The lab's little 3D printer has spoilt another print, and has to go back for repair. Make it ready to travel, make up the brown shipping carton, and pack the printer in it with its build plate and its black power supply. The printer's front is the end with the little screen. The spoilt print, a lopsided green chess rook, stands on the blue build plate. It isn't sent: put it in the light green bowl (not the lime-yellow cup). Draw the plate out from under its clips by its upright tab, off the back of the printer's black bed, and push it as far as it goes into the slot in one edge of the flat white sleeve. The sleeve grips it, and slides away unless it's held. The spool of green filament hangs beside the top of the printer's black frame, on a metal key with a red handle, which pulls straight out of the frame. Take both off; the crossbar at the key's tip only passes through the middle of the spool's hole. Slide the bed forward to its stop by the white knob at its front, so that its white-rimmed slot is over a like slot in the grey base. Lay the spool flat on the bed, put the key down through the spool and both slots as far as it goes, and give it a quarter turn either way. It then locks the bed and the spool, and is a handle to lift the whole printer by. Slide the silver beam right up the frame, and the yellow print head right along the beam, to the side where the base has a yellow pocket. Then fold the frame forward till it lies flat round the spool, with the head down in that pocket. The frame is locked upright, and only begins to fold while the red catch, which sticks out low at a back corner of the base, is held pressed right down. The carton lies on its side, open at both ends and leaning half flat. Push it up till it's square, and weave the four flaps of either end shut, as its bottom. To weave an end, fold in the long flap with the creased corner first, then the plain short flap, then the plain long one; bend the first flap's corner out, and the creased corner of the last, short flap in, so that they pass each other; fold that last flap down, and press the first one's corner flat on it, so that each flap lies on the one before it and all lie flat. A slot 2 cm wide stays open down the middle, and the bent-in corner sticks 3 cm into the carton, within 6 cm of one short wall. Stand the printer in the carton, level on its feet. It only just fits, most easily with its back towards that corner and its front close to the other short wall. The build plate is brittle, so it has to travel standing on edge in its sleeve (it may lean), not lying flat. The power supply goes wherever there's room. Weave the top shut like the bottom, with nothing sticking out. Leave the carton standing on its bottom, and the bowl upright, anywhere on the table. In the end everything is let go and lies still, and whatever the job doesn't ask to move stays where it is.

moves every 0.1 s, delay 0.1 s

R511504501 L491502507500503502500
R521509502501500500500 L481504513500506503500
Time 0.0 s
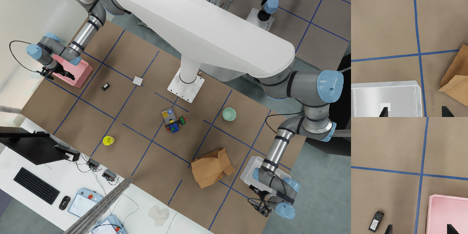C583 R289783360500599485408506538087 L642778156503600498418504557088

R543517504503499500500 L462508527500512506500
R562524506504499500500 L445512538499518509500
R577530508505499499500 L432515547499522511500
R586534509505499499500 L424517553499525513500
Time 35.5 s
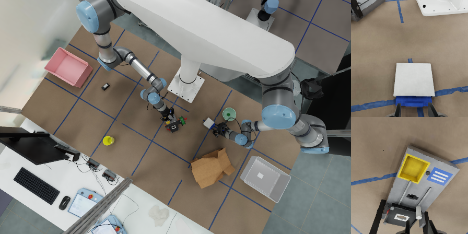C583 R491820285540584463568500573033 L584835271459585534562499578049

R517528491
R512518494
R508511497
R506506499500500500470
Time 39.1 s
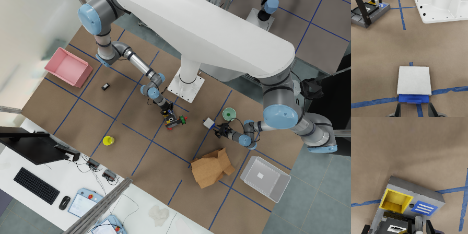C583 R489828299541584464566500575027 L586827269457584533561500579049

R492480507 L457446515503476517500
R491468508500498500500 L448446519503473520500
R490460509500496501500 L443447521504470522500
R498447502501489501500 L436448524504467525493
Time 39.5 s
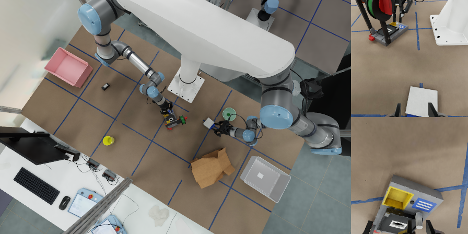C583 R488824300541584464566500575027 L576813272440576524544507590049

R505437495501483502500 L432449525504465527493
R511433490501478502500 L426452527505461529489
R516432486500476502500 L423455529505458531489
R517438485500476502507 L422463530506457532494
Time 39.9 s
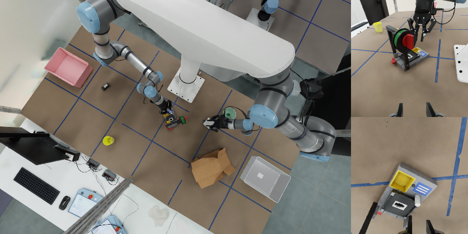C583 R488811299543585470556501583027 L559801278420560505515512598042

R517444484500477502507 L423470530506457532495
R522443480501471503528 L434480527505462527500
R526441475501465504528 L445488523505467523500
R531444470501458505540 L459493518504475517500
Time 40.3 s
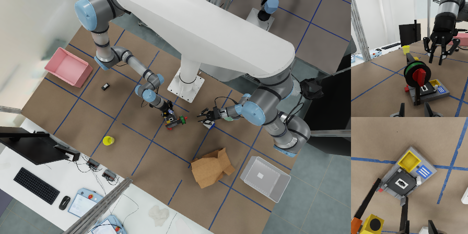C583 R492797295547586479538502593034 L540793284410537477478507597037

R533450467501454505540 L470496514503482512500
R535465465501452505537 L481498509502489508500
R535479465501451505531 L489499506501493504500
R532493468501456504516 L494500503500497502500
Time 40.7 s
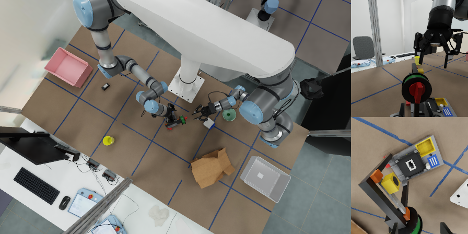C583 R500786288547588498501502600073 L532792287411527463461501592037

R528503472501461503512 L497500502
R522507479501470502500
R516508484501478502500
R511506490501486501500
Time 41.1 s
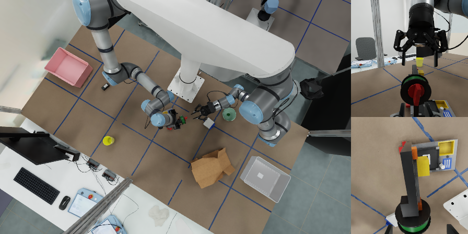C583 R506785281543590512471501596087 L531791288412526461460500592037

R507503494501492501500
R504501497501496500500
R502500498
hold
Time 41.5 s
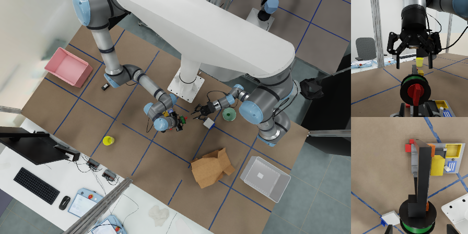C583 R509787279540590517460500592087 L530792288412526461460500592037

hold
hold
hold
hold
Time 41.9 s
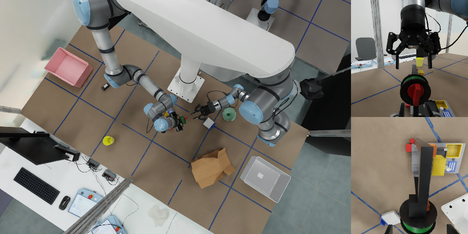C583 R509787279540590518459500591087 L530792288412526461460500592037

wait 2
R503509502 L489504498500499500500
R506518504 L478507495500498500500
R509526506 L469509492
R512533508 L464511490
R513535508 L467510490
R513534508 L472508490
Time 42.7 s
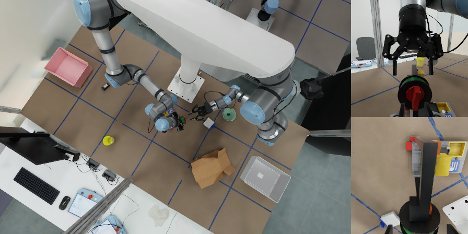C583 R511791279540590518460500592087 L524794287412526460459500591037

R511529507 L481505493
R509524506 L489503495
R506516505 L494502498500499500464
R503510504 L497501499500499501464
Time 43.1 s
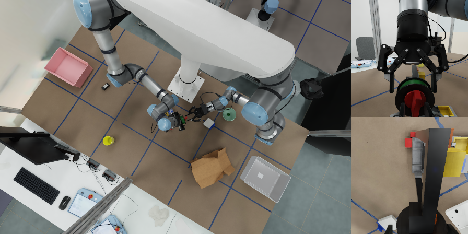C583 R514798281540590518460500592087 L519795285412526460458500591037

R502506503 L498500499500499501464
R501504503
R501504502 L499500499500500500479
R500504502 L499500499500500500491
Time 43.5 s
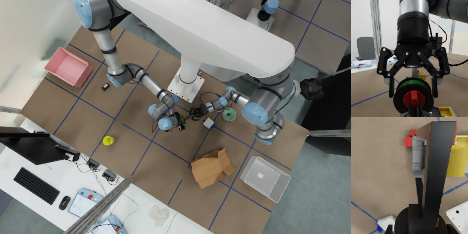C583 R514799281540590518460500592087 L519795285413526459458500591010

R500504502500500501478 L499500500500500500490
R500503502500500501478 L499500500500500500490
R500503502500500501478
R500502501
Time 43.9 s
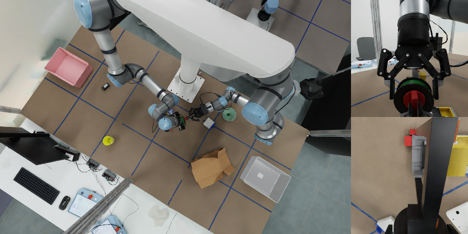C583 R514799281540590518460500591083 L519795284413526459457500591010

R500501501500500500486
R500501501500500500487
R500501501500500500486
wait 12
R500497501 L505500503
R500492500 L510500505
R500492500 L514500506
R499493499 L516500507
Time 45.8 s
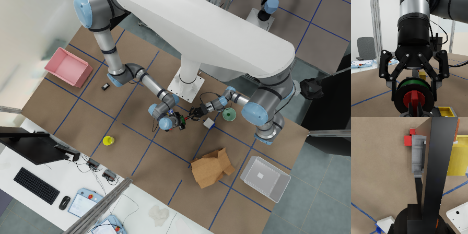C583 R514800282540590518460500592079 L519795285413526459457500591010

R500493498 L513499506
R500494498 L509499504
R500494498 L506499502
R500494497 L503499501
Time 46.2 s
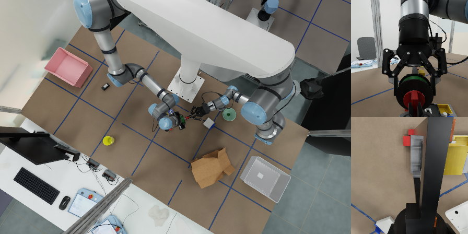C583 R514799282539590518460499592079 L522795286413526459457500591010

R501495498 L502500501
R501496498
R501498499
hold
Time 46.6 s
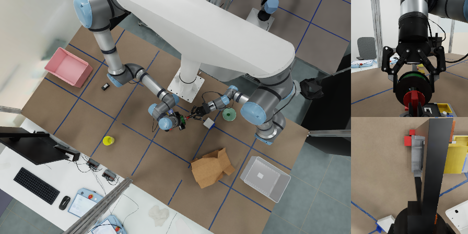C583 R514798281540590518460500591079 L523795286413526459458500591010

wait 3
L503500501
L506500502
L509500504
L511500505
L516500507
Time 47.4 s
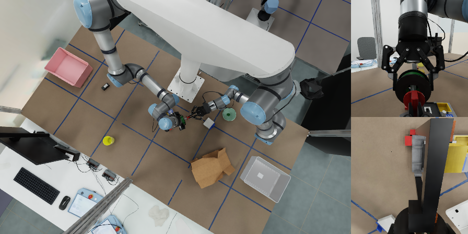C583 R514798281540590518460500591079 L524795287413526459458500591010

L522500510
L527500512
L531499513
L528499512
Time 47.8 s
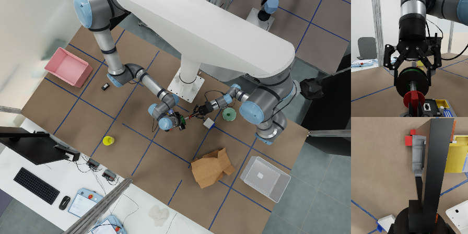C583 R514798281540590517460500591079 L529795289413526459458500591010

L525500511
L517500507
L511500505
L506500502
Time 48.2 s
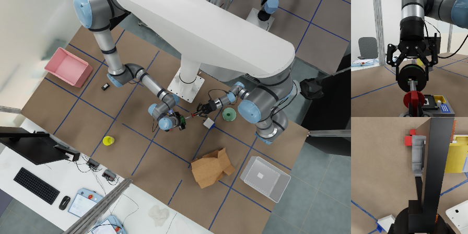C583 R514798281540590518460500591079 L535795292413526459458500591010

L503500501
hold
hold
hold
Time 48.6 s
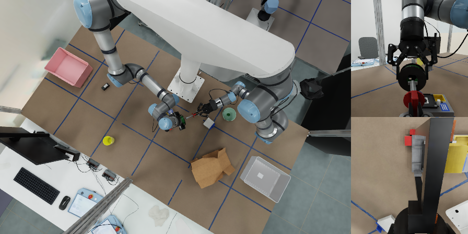C583 R514798281540590518460500591079 L536795292413526459458500591010

hold
R500488501
R501477502
R499468507
R498461510
R490465522
R482473533
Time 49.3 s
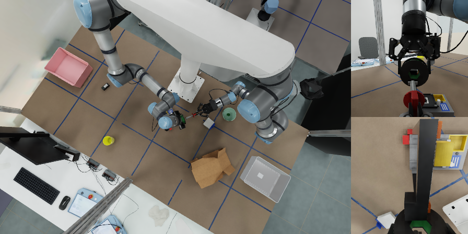C583 R514792283540590518460499592079 L536795292413526459458500591010

R469484547497498501490
R459492557495495502490
R451500554486488505490
R445505548479481508490
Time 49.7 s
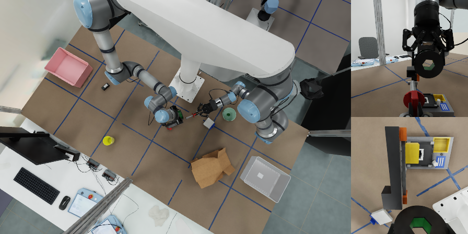C583 R509788291539590517459501591079 L536795292413526459458500591010

R444510534470473512490
R444513523463468515490
R449517511458464517490
R454519503456462518490
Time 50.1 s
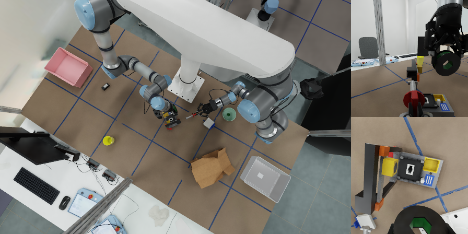C583 R494791302529596502441516579079 L536795292413526459457500591010

R463522496455460518490
R470524491454460519490
R478527487454460519490
R484529484453460519490
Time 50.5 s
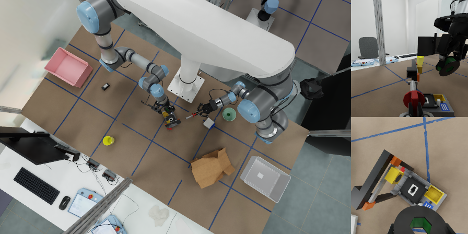C583 R484797302519595474416529546079 L536795292413526459458500591010

R492532479453460518490
R498536476453460519490
R506538472455462518490
R512540470456463518490
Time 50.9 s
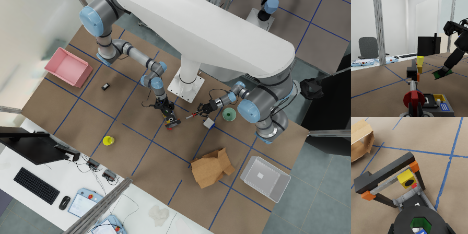C583 R482803297520583448404527508079 L536795292413526459458500591010

R514536473462468515490
R514531476468473513490
R512523482476480510490
R510516486482486507490
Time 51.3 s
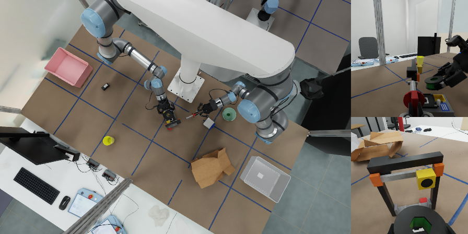C583 R485813290528565429405511472079 L536795292413526459458500591010

R506509491489491504490
R504505494493495502490
R503502497496497501490
R502500498
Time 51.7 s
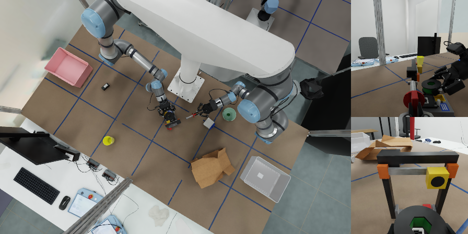C583 R487817288533556424408501460079 L536795292413526459458500591010

R501499498
R501499499
R501499499
hold
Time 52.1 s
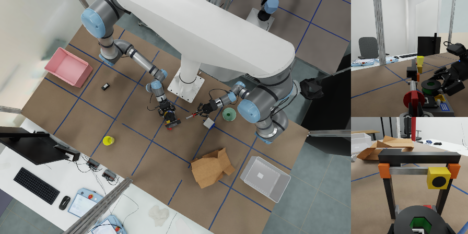C583 R487817287534555424409500459079 L536795292413526459458500591010

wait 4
R502508494
R505516488
R506523485
R506527484500501500490
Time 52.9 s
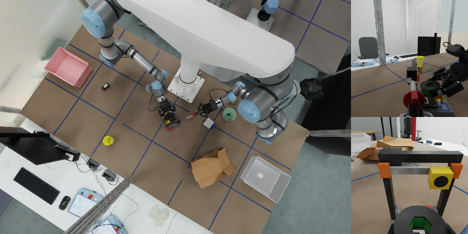C583 R488819286534555424409500459079 L536795292413526459458500591010

R505526488
R503523492500501501490
R501516495
R500509498
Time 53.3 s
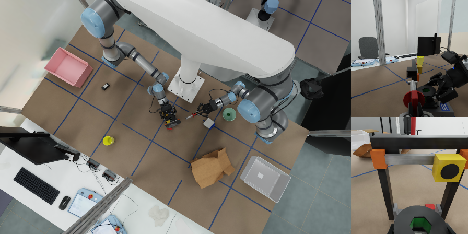C583 R490825283533555424409500460079 L536795292413526459458500591010

R500505499500501501514
R500502500500501500508
R500501500500500500508
R500502500500500500508
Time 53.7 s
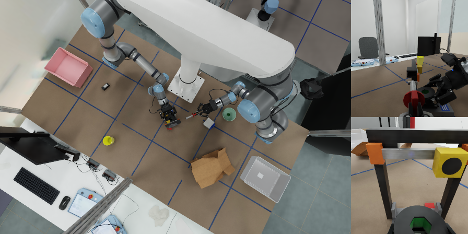C583 R490826282533555423408499460081 L536795292413526459458500591010

hold
hold
hold
hold
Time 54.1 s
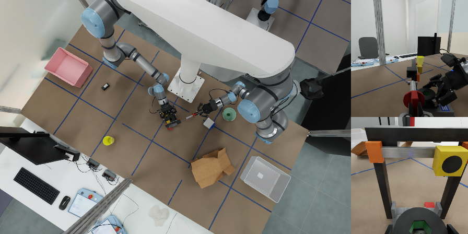C583 R490827283533555423408499460086 L536795292413526459458500591010

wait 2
R498491506 L499499502498504494490
R496482511 L498497505496509489490
R492470519 L496495509492517478490
R488461525500498501500 L494493512488524469490
R484462523501492502500 L489494513485530461490
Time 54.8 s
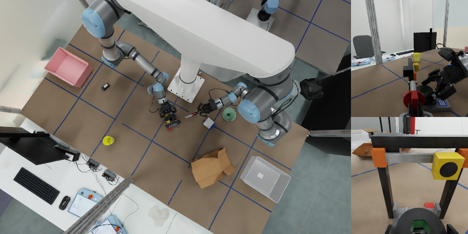C583 R489823285533555423408499460087 L535794294412532464464507593010

R480467518502486503500 L486495512483533456490
R474477508504474505493 L480498509482535453490
R467486498505464507493 L476500506481535451490
R461492492506455508460 L470502502481536451490
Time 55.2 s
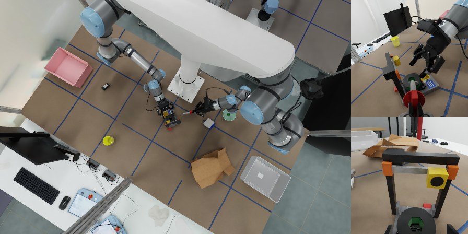C583 R485816289540557429414498450086 L530793298420557481496527596010

R457495488506448509460 L465503498481536451490
R453498487507444510460 L457504495481536451490
R451498486507442510460 L451504492482536451490
R451497486507443510460 L442505488482536451490
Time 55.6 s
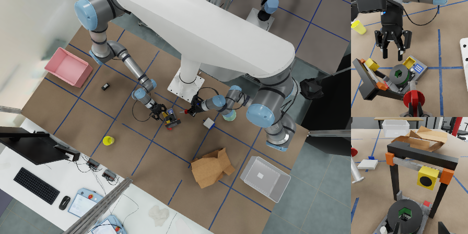C583 R476815286560565453441496419057 L521795298446583490538535586010

R452497486507445509460 L434506486482537451490
R458496488506454508460 L427508482482536451490
R464496489505461506460 L422508480483535452490
R473496492504472504475 L431506480486529460490
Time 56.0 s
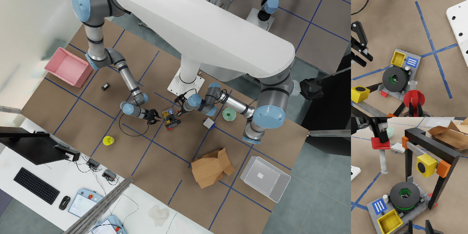C583 R465816283568572487484497401017 L505798295480597487574524563010

R480496493503480503490 L442505481488524467490
R487497495502487502500 L461504479492517477490
R492498497501493501500 L477506477494512484490
R495499498500496500500 L489506478497507490490
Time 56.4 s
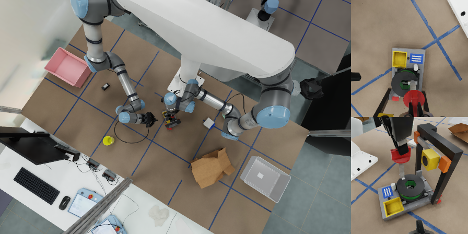C583 R460815282567574502504500400000 L491800290505598479590505544010

R497499498 L497506480498504494490
R498500498 L500505486499502497490
R498499498 L501503491
L501502494
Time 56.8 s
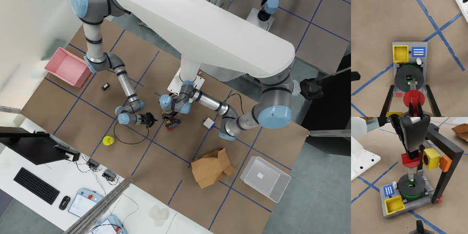C583 R460815281567574504506500400000 L489801286510597476592500540010

L501501496
L501501497
hold
hold
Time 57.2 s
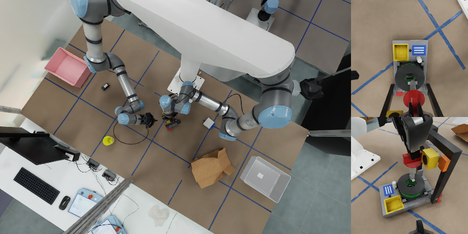C583 R459815281567574504506500400000 L489802285510597476592500539010

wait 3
L497500502
L495500503501500501490
L492500504
L490499505
L492499504
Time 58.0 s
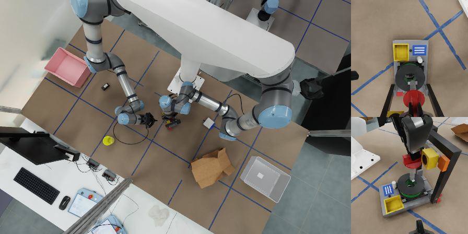C583 R459815281567574504506500400000 L489802285510597476592500539010

L494499503
L496499502
L497499502
L498499501
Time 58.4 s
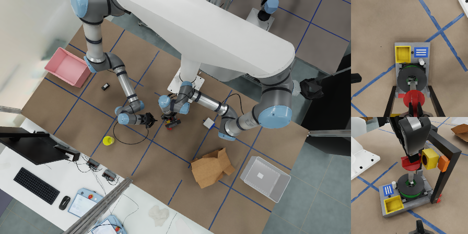C583 R459814281567574504506500400000 L488802285510597477592500539010

hold
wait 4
L501501500501500500490
L502503499
L502504499
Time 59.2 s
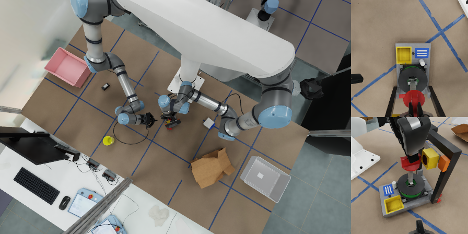C583 R459815281567574504506500400000 L487802286510597477592500539010

L502505498
L501506498
L501507499
L501506499
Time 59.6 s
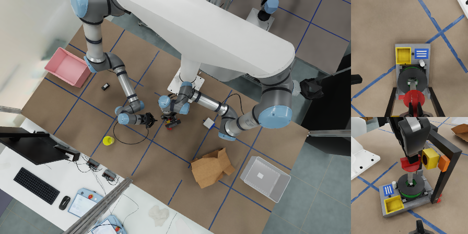C583 R459815281567574504506500400000 L487803286509597478592500539010

L501504499
L501503499
L501502499
hold
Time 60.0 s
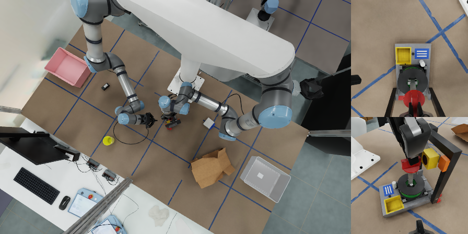C583 R459815281567574504506500400000 L487804285509597478592500539010

hold
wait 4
L500505500499501500490
L500510500499502499490
L501514501
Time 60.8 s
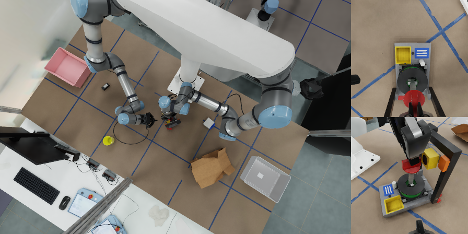C583 R459815281567574504506500400000 L487804285510597477592500539010

L502516501
L502513501
L501509500
L501505500
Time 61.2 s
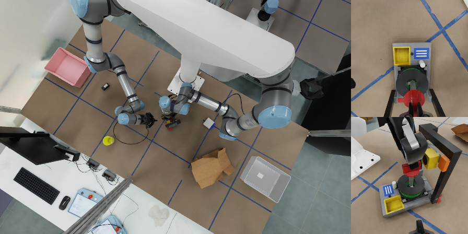C583 R459815281567574504506500400000 L488807285510597477592500538010

L500503500
hold
hold
hold
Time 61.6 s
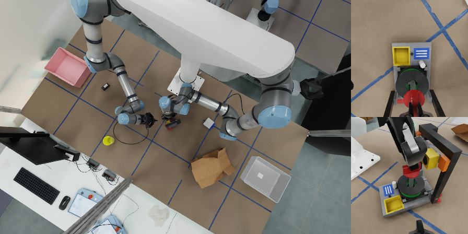C583 R459815281567574504506500400000 L488809285510597477593500538010

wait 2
L500503500
L500506500499500501490
L500509500
L500511500
L500512500
L500513500
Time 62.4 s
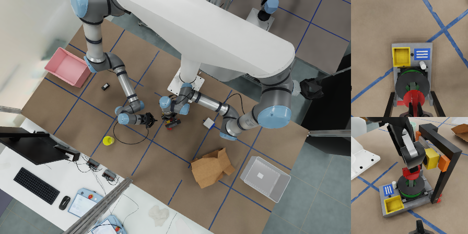C583 R459815281567574504506500400000 L488811285509597476593500538010

L500514500
L500515500
L500516500
L501516500
